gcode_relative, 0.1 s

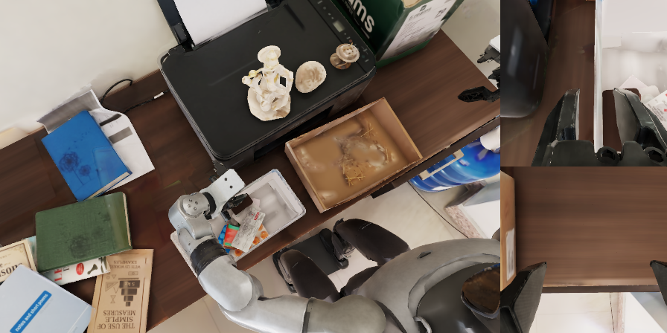R 280 -374 173, 37 -4 -93, 11 -99 8, 81. L 312 193 65, 10 -70 -71, -99 -14 0, 25. Camera 165 225 763, 26 -11 -96, -42 -91 -1

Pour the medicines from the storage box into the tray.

T1 G91 G1 X0.0 Y0.0 Z0.0 A0.0 B0.0 C0.0 S81.4
T2 G91 G1 X0.4 Y0.1 Z-1.0 A0.0 B0.0 C0.0 S24.3
